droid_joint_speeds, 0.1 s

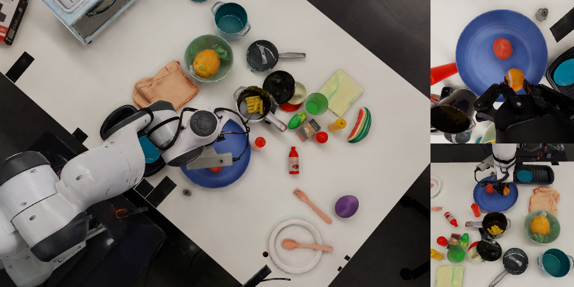R joints -22 20 4 -127 -1 146 -63, 519 -161 57, -2 1 -100, -72 70 2, 40. Camera 415 -299 1410, 9 8 -99, 66 -75 0

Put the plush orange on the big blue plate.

[0.01, 0.07, -0.01, -0.02, -0.01, 0.10, 0.02, 0.99]
